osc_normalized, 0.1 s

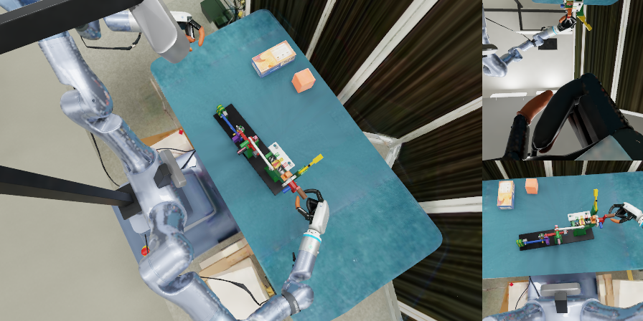R 423 -259 197, -10 99 -1, 99 10 0, 24, tips -36 94 113, -58 115 139, -43 77 79, -57 76 66, -73 78 56. L 332 305 402, 11 -99 -3, 99 11 1, 25, tips 13 94 119, 35 123 141, 30 83 80, 44 81 69, 59 84 56. Camera 197 -224 1051, 12 20 -97, 87 -50 0

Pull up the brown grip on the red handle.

[-0.004, -0.001, -0.003, -0.003, 0.001, 0.003, 0.41, 0.000, 0.000, 0.000, 0.000, 0.000, 0.000, 0.000, 0.000, 0.000, 0.000, 0.000, 0.000, 0.000, 0.000, 0.000, 0.000, 0.000, 0.000, 0.000, 0.000, 0.000, 0.45, 0.000, 0.000, 0.000, 0.000, 0.000, 0.000, 0.000, 0.000, 0.000, 0.000, 0.000, 0.000, 0.000, 0.000, 0.000]
